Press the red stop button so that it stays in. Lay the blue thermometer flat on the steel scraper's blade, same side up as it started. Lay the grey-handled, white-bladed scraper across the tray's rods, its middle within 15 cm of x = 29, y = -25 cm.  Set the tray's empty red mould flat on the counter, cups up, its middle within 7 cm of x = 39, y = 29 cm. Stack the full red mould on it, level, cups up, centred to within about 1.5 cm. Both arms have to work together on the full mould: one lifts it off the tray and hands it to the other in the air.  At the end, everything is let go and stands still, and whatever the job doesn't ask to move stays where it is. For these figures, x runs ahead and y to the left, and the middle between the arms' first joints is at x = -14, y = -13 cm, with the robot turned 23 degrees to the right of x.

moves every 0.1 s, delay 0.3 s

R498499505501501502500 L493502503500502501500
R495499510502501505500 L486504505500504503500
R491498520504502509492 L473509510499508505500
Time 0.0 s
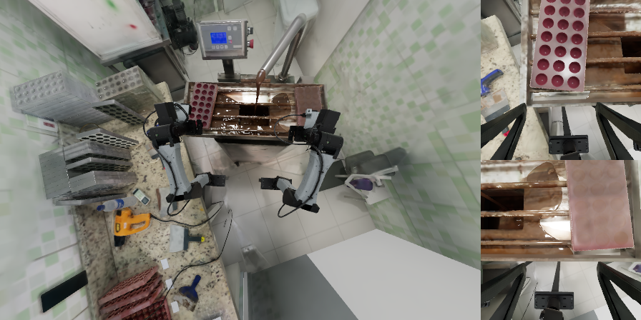C583 R566658307501589545600501496098 L432657318505587548600499492098

R487496529507503513492 L466512515499513506500
R484492535509504515495 L464513517499516506500
R482488538511504516493 L464511518501519507500
R480486539512503517493 L465506519503520508500
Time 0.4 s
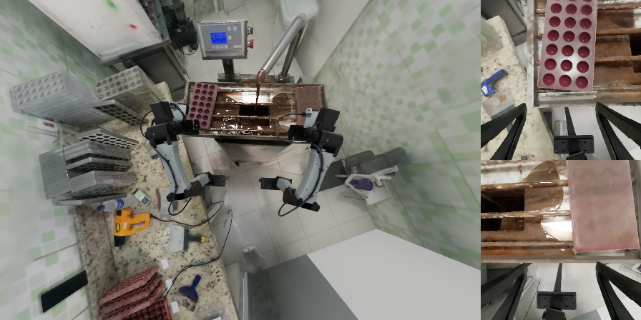C583 R565660310497590544600507494091 L424659320502589546600502490098

R480484540513503518500 L465504520504521508500
R484485533512503514500 L475500517504517506500
R483484534512503514493 L474502516503517506500
R482484535512503515493 L472503516503517506500
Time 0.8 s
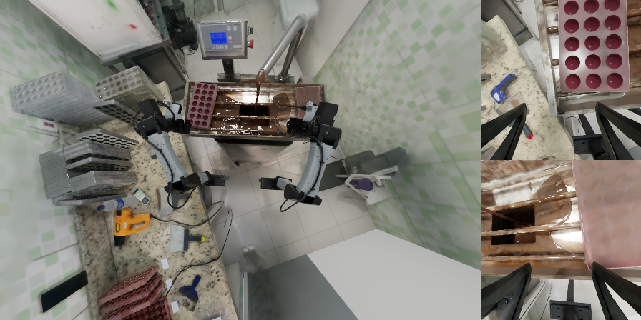C583 R562660318488586549598519490084 L413665324503590543597507479098

R481486539512503517500 L464505518503518507500
R484488533510502514500 L473504515502515506500
R484488533510502514493 L474506514501515506500
R482489534510502515493 L472506513501516506500
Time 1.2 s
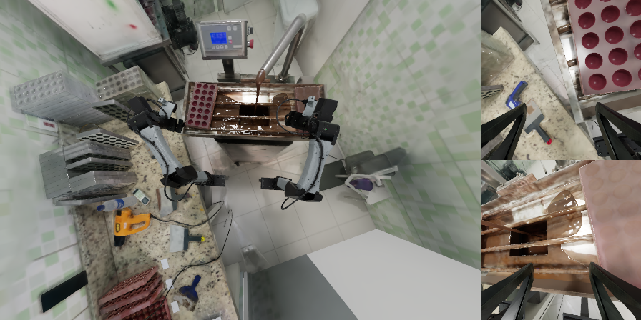C583 R558658325479580556594532488078 L402667328503590543593514466098

R480490538510502517500 L464509514501516507500
R484493531508501514500 L473509510500513505500
R484492532509502514493 L475512509498513505500
R483490534510502515493 L474512510498513506500
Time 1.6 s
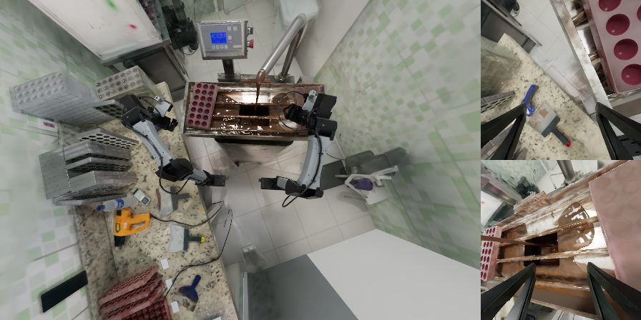C583 R555656334472573562589545488071 L392670333501591542587520455098

R480489538511502517500 L465515510496512508500
R484491532509501514500 L474515504496509505500
R483491532509502514495 L473518502494509506500
R481489534510502515495 L472520500492509507500
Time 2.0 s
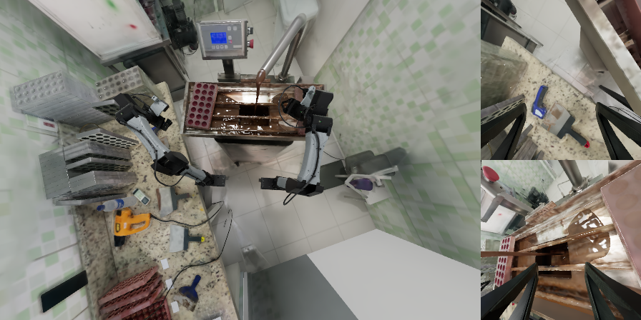C583 R551656342465565567582556487065 L382674337500592540580524445098

R477489539511502516500 L465523501491509509500
R482490532510501513500 L474521498492506506500
R482490533510502514500 L475524496490505507500
R481488535511502515500 L473524496490505508500
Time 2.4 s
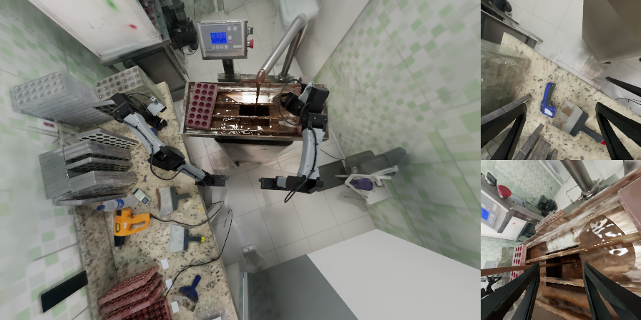C583 R547655350460557572573567488060 L373680339496593536573527437098

R476488540512502516500 L466528498488505510500
R480490533510501513500 L471525497490504508500
R480491533510502513500 L470527496489504508500
R479488535512503514495 L469526495489504509500
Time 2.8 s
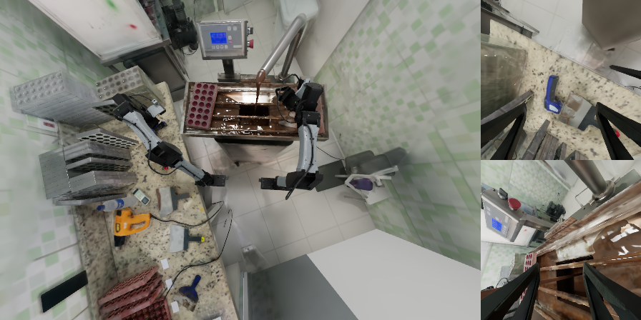C583 R542656358456547576564576489060 L365688339491596527568526431098

R475489540513503516495 L464529496488504511500
R479491534511503513500 L471525496490503509500
R480491535511504514500 L475522495491503507500
R480487538512505515500 L478516496493502506500
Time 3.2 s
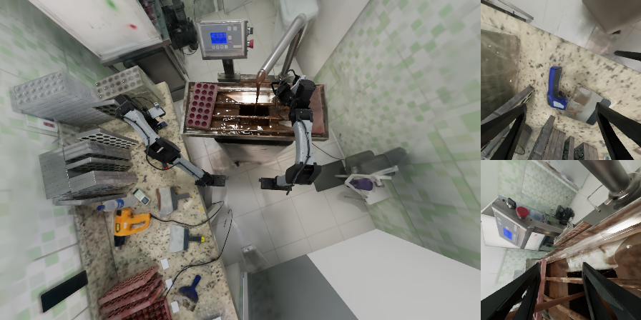C583 R536656367452537580553584493057 L357696339483597518562524426098

R476487543513505516500 L477515497493502506500
R482488533511504512500 L483513496494501504500
R484479535513505514500 L490509496495501502500
R486466538516506516500 L495505495497501501500
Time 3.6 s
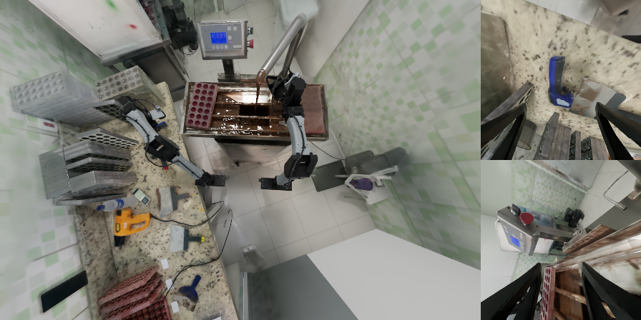C583 R529658377450527582542591496056 L350703339476597511559523422098

R484462541518506516500 L497502496
R483464542517506518500 L498502496
R486464542516506520500 L499503495
R491462537515506519500 L500503495
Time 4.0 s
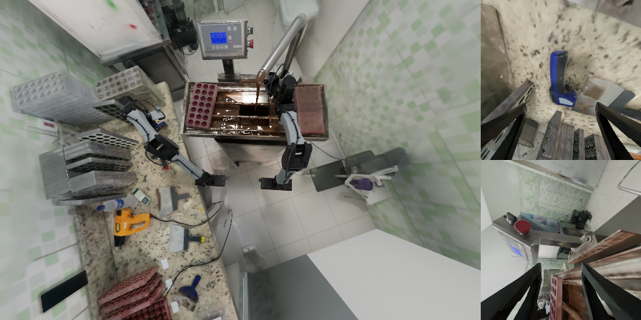C583 R524660388450517585530595498056 L347705339474596508557523421098

R495460533515506518500 L500503496
R498460528513506516500 L501503497
R498462525513505515500 L502503498
R498467521511504513500 L501503499
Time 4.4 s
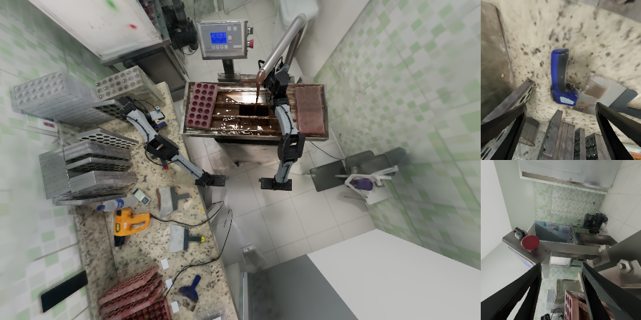C583 R520657400453502588514599505056 L346705339473596508556523421098

R497474516509503511500 L501503499
R497479513508503509500 L501503499
R497481510507503508500 L501502500
R497482509507502507500 L501502500
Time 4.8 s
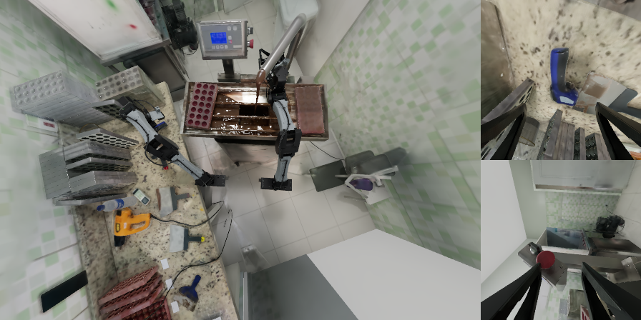C583 R520649408458490590502599512056 L346705339473596508556523421098

R497483509507502506500 L501502500
R497484509507502506500
R496485509506502506500
R496488506505501505500
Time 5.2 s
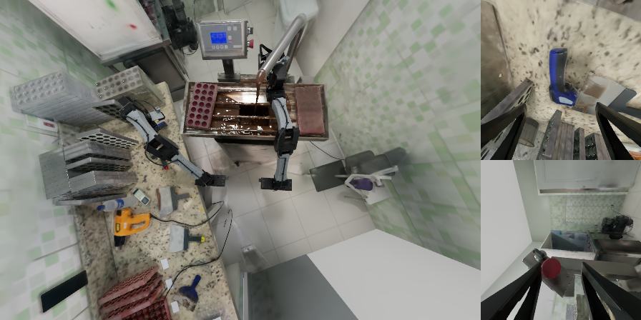C583 R520647412460485591496599515056 L346706339474596507557522420098

R496490503505501503500
R497493501504501502500
R497493501504501502500
R497493501504501501500
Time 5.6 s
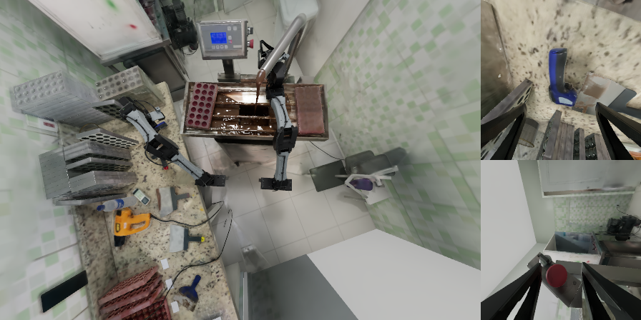C583 R520644414462481590492598517056 L346706339474596507557522420098

R496493501504501501500
R496493500504500501500
R497494500503500501500
R500495499
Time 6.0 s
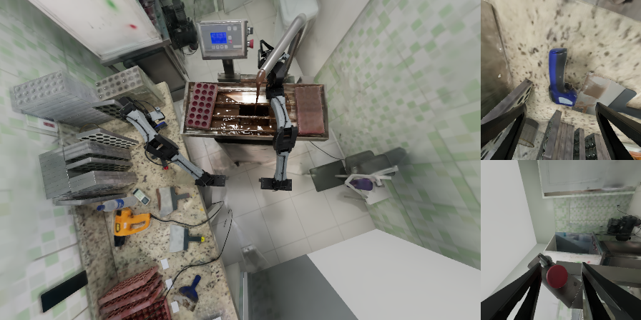C583 R520644414463481591492598518056 L346706339474596507557522420098

R501496500
R501498500
hold
hold
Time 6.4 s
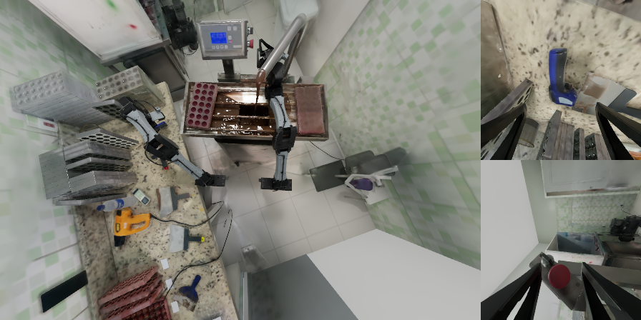C583 R519643414463478590491598520056 L346706339474596507557522420098

R501502500
hold
R501502500
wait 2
R501502500
hold
R500502500500500500495 L499504500500499500495
R499502499500500500495 L498508501500498500495
R497502498500500500481 L497515502500496500495
R494502498499500500483 L496521503500495500500
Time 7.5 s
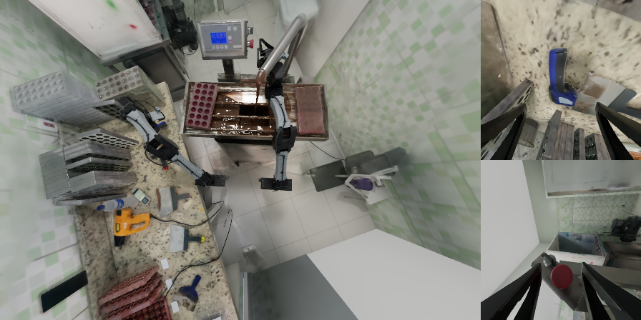C583 R519642414463477590491597521054 L346706339474596507557522420097

R491501496499500500473 L494528504500493500500
R489499495500500500481 L493533505501493500500
R487498494500500500479 L491533506501493501500
R486494493501500500489 L490530506502494501500
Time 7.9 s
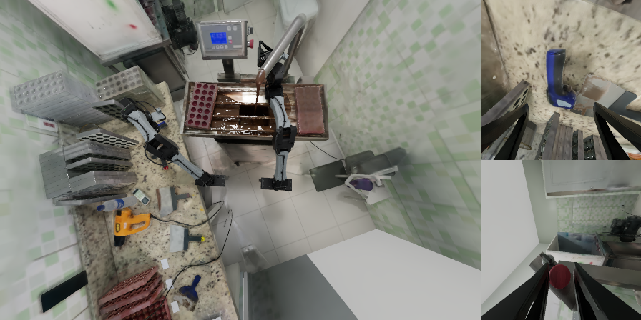C583 R518643414463477590491597521027 L346710338475597505559520422092

R490490493 L491519506502496502500
R491488493502500500496 L491516505502497502500
R492488494 L491515504502497502500
R492487494 L492516503501497501500
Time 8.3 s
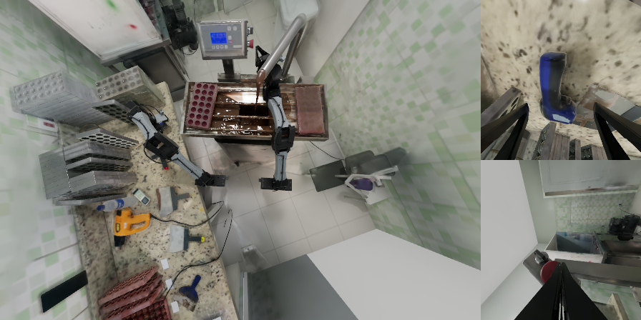C583 R515646414463479590491598519002 L345719339475597504562519424092

R491487494 L493517501
R490487494 L493516500
R491487495 L493513500
R492487495 L493511500
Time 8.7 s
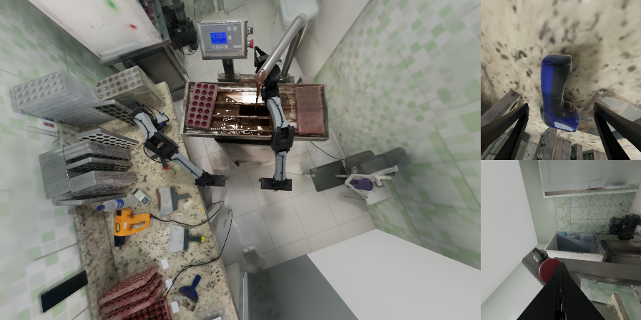C583 R514646414463479590491598518000 L344723340474597504562520424092

R492487496 L493512499
R492487496 L494514499
R492487496 L495512499
R493487496 L496509499
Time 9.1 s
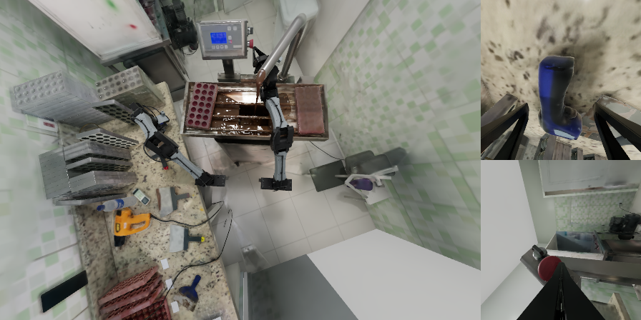C583 R512646414463479591490598518000 L343725341474596504562520424092

R494488496 L496506499
R495489496 L496505499
R495489496 L497505498
R496489497 L497505498
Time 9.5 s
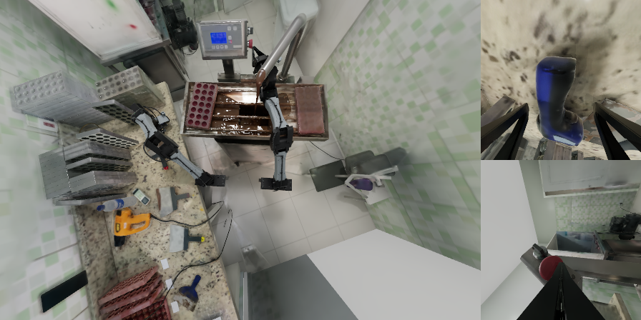C583 R511646413463479591490598519000 L342727341474596504562520425092

R496490497 L497504498
R496493497 L498503499
R496497497
R497499498
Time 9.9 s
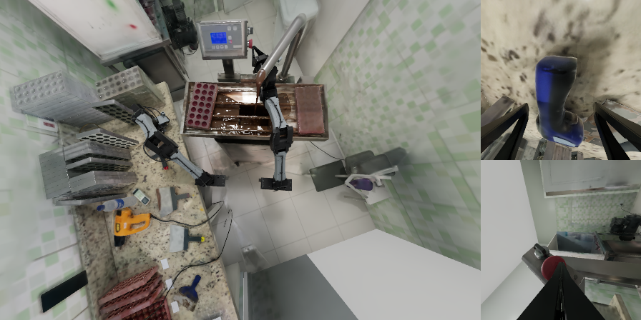C583 R511644413464478591491598520000 L342728340474596504563520425092

R497499498
R497499498
R497499498
R497499498
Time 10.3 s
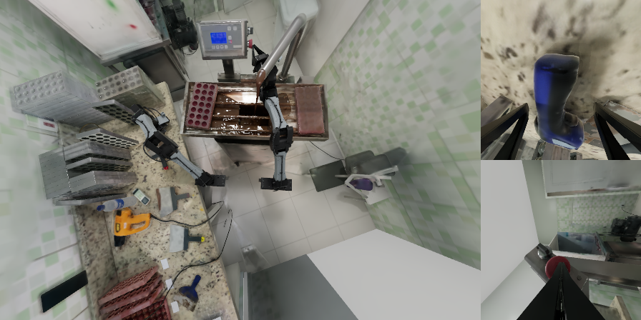C583 R511643413464478591491597521000 L341729340474596504564521426092

R497499498
R497499498
R497499498
R497499498
R497499498
R497499498
R497499499
R498499499
R498499499 L500499500500500500460
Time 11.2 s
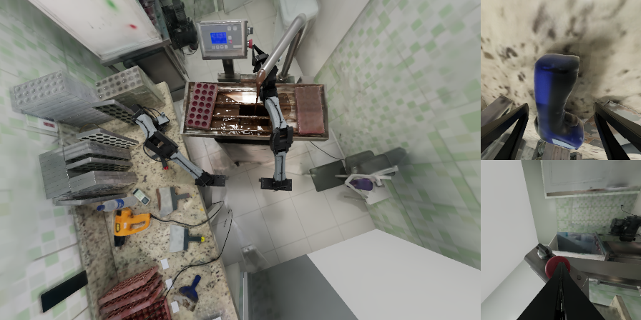C583 R511643413464478591491598520000 L341729340474596504564520426092

R497499499 L500499500500500500460
R498499499 L500499500500500500460
R498499499 L500499500500500500460
R498499499 L500499500500500500460
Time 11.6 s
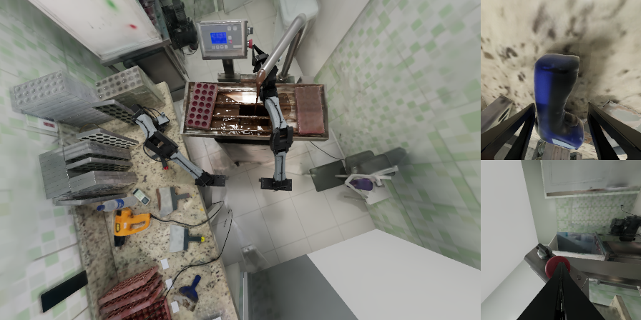C583 R511643413464478591491598520000 L341729340474596504564521426068

R498499499 L500499500500500500460
R500499499 L500495500
R503499499 L500492501
R508499499 L499485501
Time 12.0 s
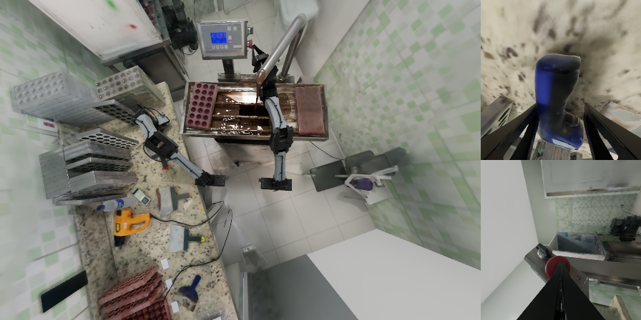C583 R511643413464478591491598520000 L341729340474596504564521426063

R511499499 L499480501
R513499499 L498477503
R515499501 L498478503
R517498502 L498481502
R518498502 L499484501
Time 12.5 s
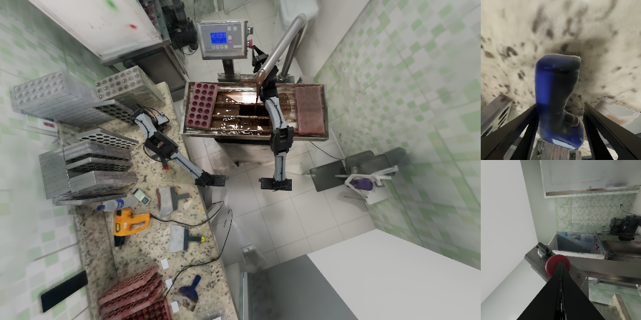C583 R511644412463479591492598519000 L342726340474597503564520426063

R520498503 L499485501
R522498503502503501500 L499484502
R524498504502503501500 L498485503
R523498504501504501500 L498488502
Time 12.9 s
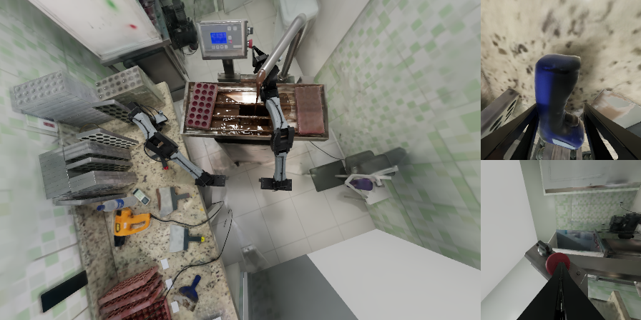C583 R511644412461479590492598519000 L342723340475597503564519426063

R523498505501504501500 L498492502
R524498505501505501500 L499494502
R524497506501505501500 L498494503
R524498506501505502500 L498493503
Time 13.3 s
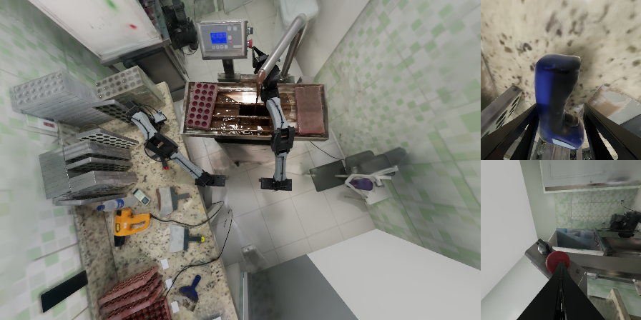C583 R511644411459479589492598519000 L342720340474597503564520426063

R521497505501505502500 L498493503
R519498505501505501500 L498495502
R514499504501504501500 L499496502
R506500502 L499497501
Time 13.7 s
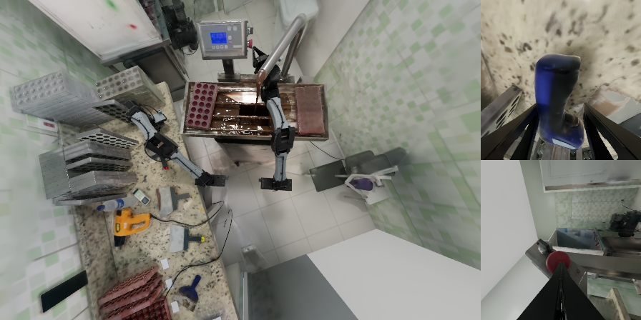C583 R512644411459479589492598520000 L342720340474597503564520426063

R502501501
R500502501
R500503502
R500503501
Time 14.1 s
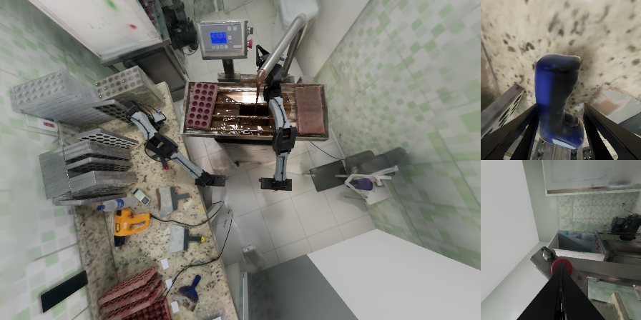C583 R516643412461477589491597521000 L341719340474596504564520426063

R500503501
R500503501
R500503501
R499503501
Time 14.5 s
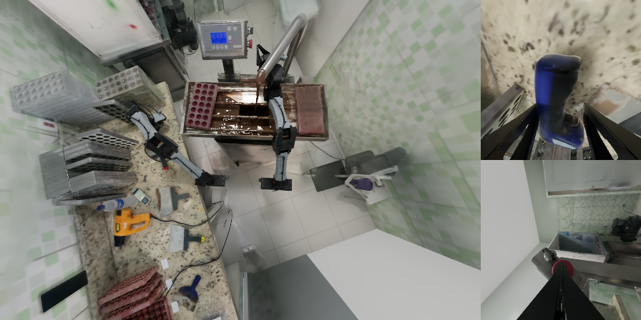C583 R517642412463477590491597522000 L341719340474596504564520426063

R499503501
R499503501
R502505496498500497500 L501499492500498500490
R506508490498501495500 L502499485500497500490
R510510480497501490500 L503495472501493501490
R513502471500501487500 L498483464504489504490
R516492469503501486500 L493475464506488506490
R517488467505501484500 L490473465506487508490
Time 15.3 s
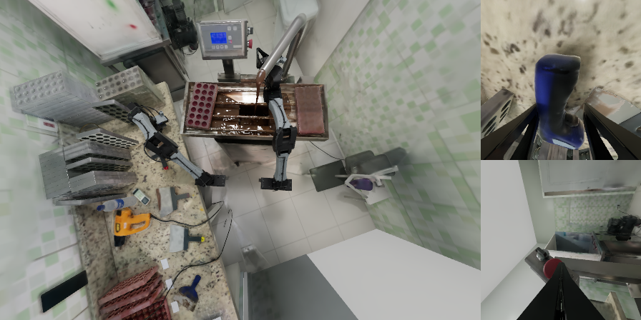C583 R517648411463482591493598516000 L344724337478597500565515426063

R515492468504500483500 L491479465505487507490
R513500467502500482500 L496486462503487505490
R508499477502499486500 L495489473503490505490
R508501477501499485500 L495489472503490505490
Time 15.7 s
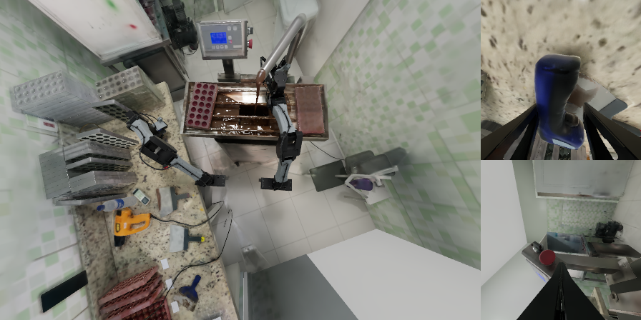C583 R523651400464491593508599513000 L345720322477597498575516435063

R509504476500499484500 L495488470503490506490
R512509470498499482500 L497488461503488505490
R509505478498499486500 L495487470502490505490
R509502478498499486500 L494488470502490505490
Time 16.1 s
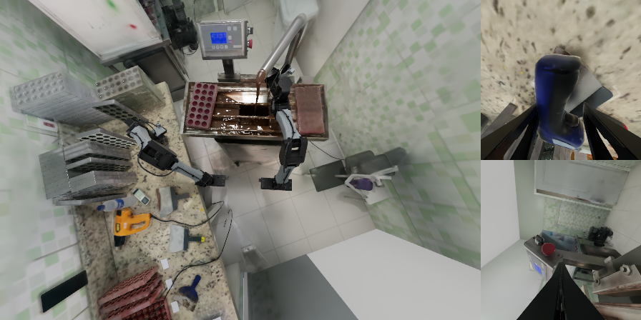C583 R526651394464494593519597513000 L346721312477597496580516442063

R508505477497499485500 L495490469502490505490
R510511472495500482500 L500493460502489504490
R508508479497499486500 L498491468501491504490
R508505480497499485500 L496491469502490505490
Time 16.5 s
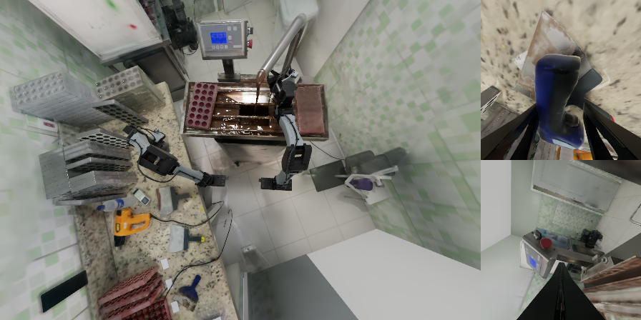C583 R530651386465500594532594512000 L347719301477597494586517451063

R508507479496500484500 L496492468502490505490
R510509474494500483500 L500494460501489504490
R507507479496500486500 L498493468501491503490
R509505480496500486500 L497493469501491504490
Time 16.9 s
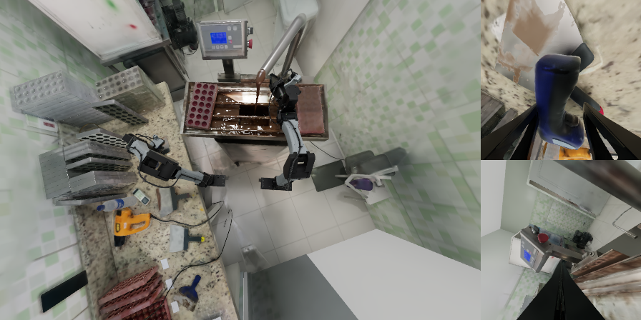C583 R533651379467506594544589510000 L348719290477597491590518461063

R510508479495500485500 L498494468501491504490
R512511475494501483500 L501495459500489503490
R510509481495501486500 L499494467500491503490
R510507480495502485500 L498494468500491504490
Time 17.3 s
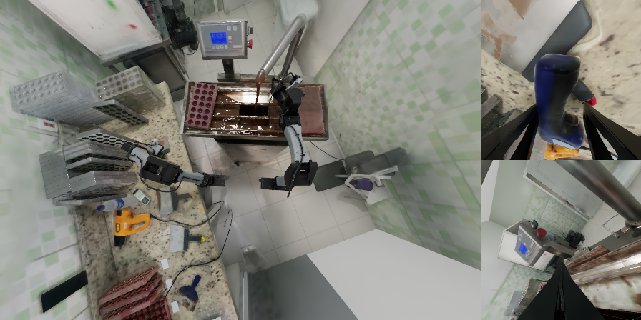C583 R536650371468513594556582508000 L349719277478597489594518471063

R511509480494502484500 L499495467500491504490
R513511475493503483500 L501496459500489503490
R511509480495502486500 L499495467500492503490
R512509480495502486500 L499496468500492503490
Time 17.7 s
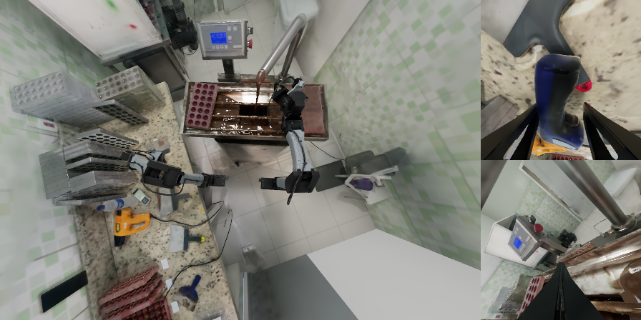C583 R538650365471518594565575506000 L350719267479597486596518481063

R513511479494502484500 L500497467500492503490
R515512475493502483500 L502498459500491503490
R511510481494502486500 L501497468500493503490
R511508480494502486500 L500497469500494503490
